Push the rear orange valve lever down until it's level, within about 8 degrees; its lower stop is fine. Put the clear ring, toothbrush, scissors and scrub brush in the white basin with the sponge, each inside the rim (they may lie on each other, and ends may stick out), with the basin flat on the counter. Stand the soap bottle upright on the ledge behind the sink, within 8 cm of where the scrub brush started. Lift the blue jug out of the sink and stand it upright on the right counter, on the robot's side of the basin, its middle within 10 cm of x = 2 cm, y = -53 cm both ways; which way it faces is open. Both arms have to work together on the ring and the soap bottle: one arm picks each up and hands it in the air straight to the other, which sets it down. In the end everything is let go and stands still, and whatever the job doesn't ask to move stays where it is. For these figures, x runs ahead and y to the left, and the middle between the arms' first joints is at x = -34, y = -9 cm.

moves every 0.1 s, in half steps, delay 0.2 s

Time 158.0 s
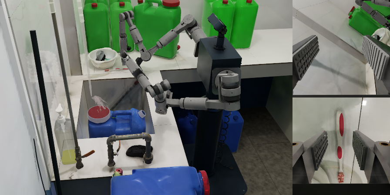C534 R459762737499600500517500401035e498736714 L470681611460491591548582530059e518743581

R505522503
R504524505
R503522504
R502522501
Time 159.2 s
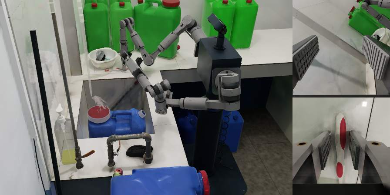C534 R460773738499600500518500402019e502745715 L470681611460491591548582530059e518743581

R500500500500500500487
R500500500500500500487
R494478495
R485454490
R479438493503490499490
R479436498506478497490
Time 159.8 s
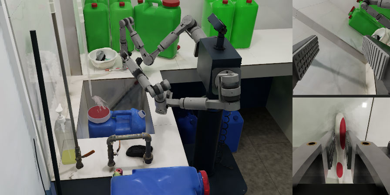C534 R460771738500600500518500402013e501743716 L470681611460491591548582530059e518743581

R478438504510472494490
R477440508513470493490
R478444516513468493490
R476446519510468494490e480444503
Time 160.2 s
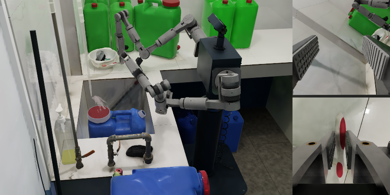C534 R456758738503600506534504406013e495732718 L470681611460491591548582530059e518743581

R476446524510468494490e483444502
R476448524511468492490
R475452530513468493490
R476452533512468495490
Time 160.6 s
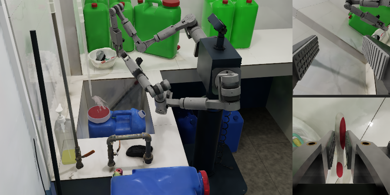C534 R451746742507598516559509420013e490720721 L470681611460491591548582530059e518743581

R476454537513468493490
R475456539511468492490
R476460542511468492490
R477460544512470495490e493466514
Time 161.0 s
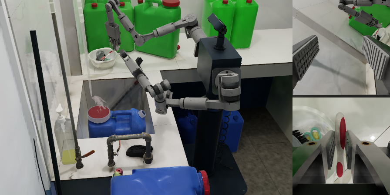C534 R446738748507596525576511436013e487713725 L470681611460491591548582530059e518743581

R477462544512470495490e495468513
R476464542511468492490
R486480527507482495490
R498494508
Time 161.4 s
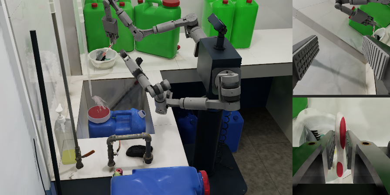C534 R441730757504594535590512457013e486706729 L470681611460491591548582530059e518743581

hold
hold
R490530515501496498490e500526509
R469600547505484498490e505582530
R464652574507476495490e513624548
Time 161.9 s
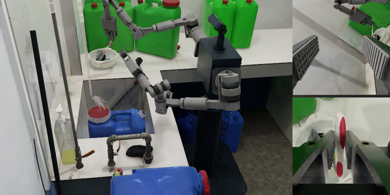C534 R438729760503593537592512463013e486709733 L470681611460491591548582530059e518743581

R480630564506482492490e516602542
R496558529504494497490e510546519
R499512506
hold
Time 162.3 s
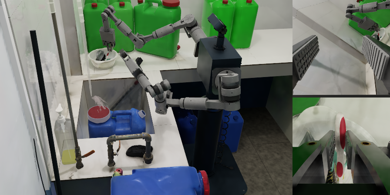C534 R433753772501591541596510475013e487724738 L470681611460491591548582530059e518743581

hold
hold
R502510501
R502518501
R501512498501500498514
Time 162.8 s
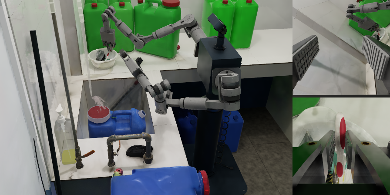C534 R433753772500591542596511475013e488725739 L470681611460491591548582530059e518743581

R500504500501500498513
R500500500500500500512
R500500500500500500505
hold
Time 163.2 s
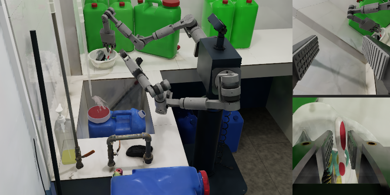C534 R433755772501591542596510475022e488726739 L470681611460491591548582530059e518743581

hold
hold
R502474496
R502448492
R505424473503490504500
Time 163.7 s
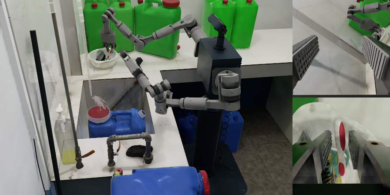C534 R433754772501591542596510475024e488725738 L470681611460491591548582530059e518743581

R508412459508478506500
R510414447511472510540
R516418436512468511540
R518422428512466511540
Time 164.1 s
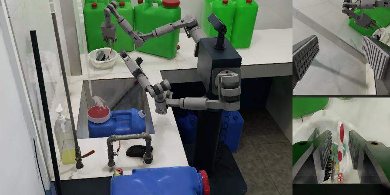C534 R435739766494589545598514486028e487719736 L470681611460491591548582530059e518743581

R518426423512466511527
R518430419512468511515
R519432417512468511508
R519440422512468511500
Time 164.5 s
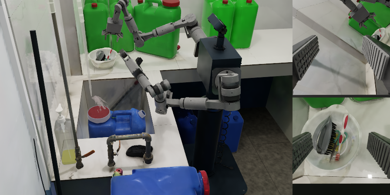C534 R439723750476584549597521512074e487717730 L470681611460491591548582530059e518743581

R519446426511470510500e511482449
R511470458506484505500e509492462
R503492486
hold
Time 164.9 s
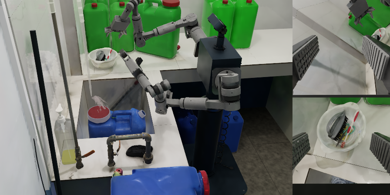C534 R443711735460577549590526534078e489713722 L470681611460491591548582530059e518743581

hold
R497494494502496501500e500498500
R485482472507486508500e502496496
R474468441513474518500e503496490
R471456408518462525500e505496487
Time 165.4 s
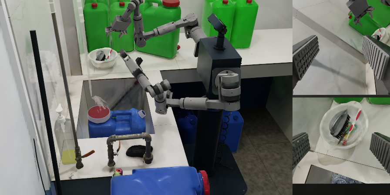C534 R442709732455575548588527540078e489712720 L470681611460491591548582530059e518743581

R478450375524450528500e506492485
R488452347527442530500e507490483
R507462323527436530500e508490481
R534482310529432527500e508490481
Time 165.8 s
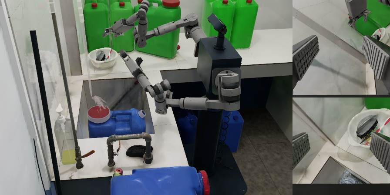C534 R437701711430559541567533567078e490711718 L470681611460491591548582530059e518743581

R559506310532430521500e507488483
R580532323533432515500e506488485
R592552347531436510500e507490488
R595564376529444506500e506490489
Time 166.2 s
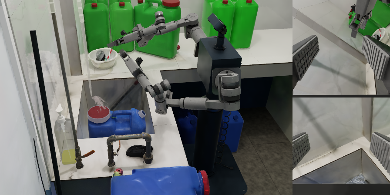C534 R446699671408539509519523596078e492709715 L470681611460491591548582530059e518743581

R585568411526456502500e505490491
R568558443521468500500e504494493
R541534470512482499500e502496496
R515512490504492500500e500498500
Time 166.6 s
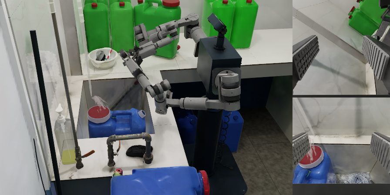C534 R464712647409537481481503598078e493707713 L470681611460491591548582530059e518743581

hold
hold
hold
hold
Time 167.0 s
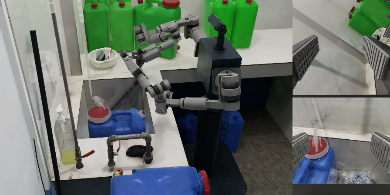C534 R468715644410538477475500597078e493707712 L470681611460491591548582530059e518742581

Le498500499
L496502503497500496500e499498497
L491508504497500489500e497498494
L487510507497498485500e497498492
L484514510496496482500e496498491
L479516509496496478500e495496488
L475520509494494472500e492494485
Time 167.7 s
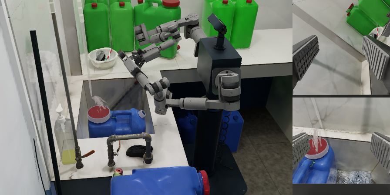C534 R468715644410537477475500597078e493707712 L468683612459496591555579528059e517742579

L471524507491490470500e490492481
L467528507492488469500e491492479
L463532506494486465500e491492479
L462538503493482462500e490490477
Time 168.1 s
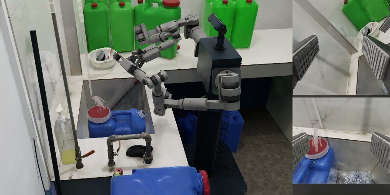C534 R468715644410537477475500597078e493707712 L462687614454510588569566529059e516740576

L459540496491478461500e489488474
L455544490491474461500e489486474
L454546485490468463500e490488472
L452548479492464464500e490488472
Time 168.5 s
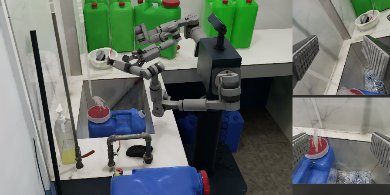C534 R468715644410537477475500597078e493707712 L454696614447528580581546538059e514738571

L451548469494460465500e490486472
L450548462493456467500e491484470
L450546453493452469500e491484470
L450544444495448475500e491484470
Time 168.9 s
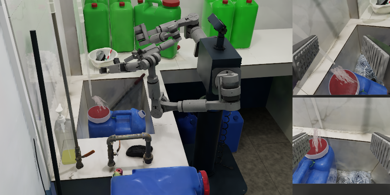C534 R468715644410537477475500597078e493707712 L443706609437548561577525559059e512736566

L452540436495446479500e493486471
L456538429496444482500e493484471
L459530424498442487500e493484471
L460524418497442494500e494484472
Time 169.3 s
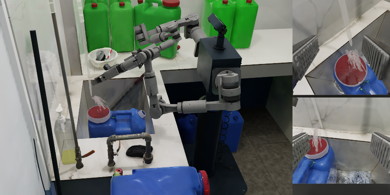C534 R468715644410537477475500597078e493707712 L433715596429562533551514585059e510733559

L464518413496442498500e496484473
L470512412496442503500e496484473
L472504411496444507500e498486474
L476498413496448512500e497486476
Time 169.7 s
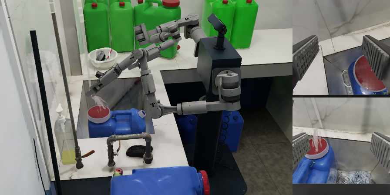C534 R468715644410537477475500597078e493707712 L424719579424565499510513599059e509729554

L481492416496450516500e499488477
L486486418495454518500e498490478
L489482422494458520500e500490479
L493480428495462522500e500490479
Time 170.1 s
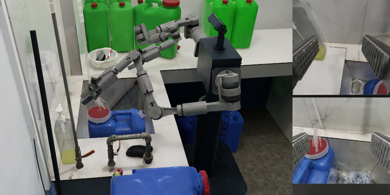C534 R468715644410537477475500597078e493707712 L420718561425558468470513594059e508727549

L496478435495466522500e500492482
L497476442496470520500e499492486
L499478450494474520500e499492488
L502478458495478518500e499494488
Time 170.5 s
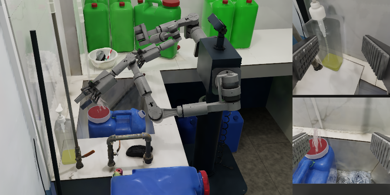C534 R468715644410537477475500597078e493707712 L418713544429543444441506580059e508724545

L502482467496484516500e501494489
L501484473496488512500e500496491
L501488480497490510500e500496496
L501494489499494506500e499498497
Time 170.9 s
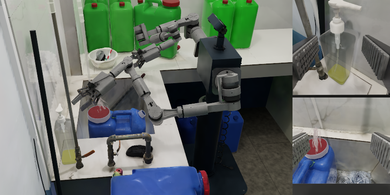C534 R468715644410537477475500597078e493707712 L418709538432534435431501572059e508723543

Le501500498
hold
hold
hold
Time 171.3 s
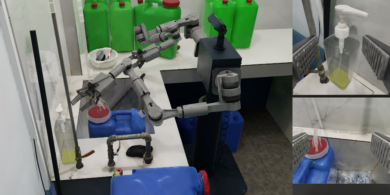C534 R468715644410537477475500597078e493707712 L418708536434531432428499570059e508723542

hold
L478508482e502500492
L430526440e503500477
L404544402e506500467
L429542411e506500471
L473520457e503500486
L497504489
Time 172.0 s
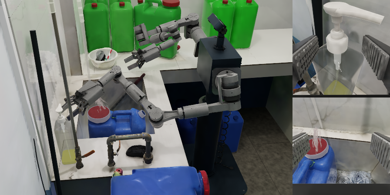C534 R468715644410537477475500597078e493707712 L404714523433531432429499570059e509723538

hold
hold
hold
L500500500500500500460
L500500500500500500460
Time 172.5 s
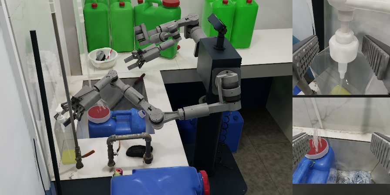C534 R468715644410537477475500597078e493707712 L402716519434531432428500569059e509723536

L500500500500500500460
L500500500500500500468
L500500500500500500468
L500500500500500500468
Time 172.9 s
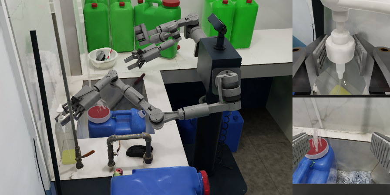C534 R468715644410537477475500597078e493707712 L402716519434531432428500569033e509723536

L509486518
L517472536
L529456556
L542448563
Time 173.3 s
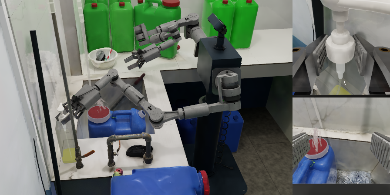C534 R468715644410537477475500597078e493707712 L403714521434532432428499569033e509722538

L548440568500508500490
L552438568500512500490
L554440565501522503490
L554440565501530503490
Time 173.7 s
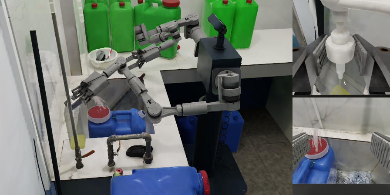C534 R468715644410537477475500597078e493707712 L412703534432531434430500572033e507718542

L559442560500530500490
L560440561500530500490
L560438561501532503490
L560438561501532503490
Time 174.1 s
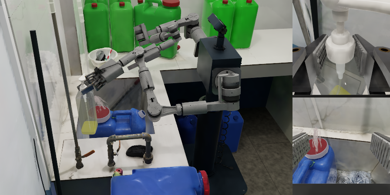C534 R468715644410537477475500597078e493707712 L425692548420532449446501584033e507716541

L561440559502530501490
L563438560502530501490
L564438559501532503490
L563438560501532503490
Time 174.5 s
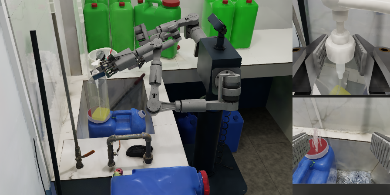C534 R468715644410537477475500597078e493707712 L439680560411532468466501594033e506710542

L560442554502528501490
L555446549502526501490
L531468527501516503490
L509488509
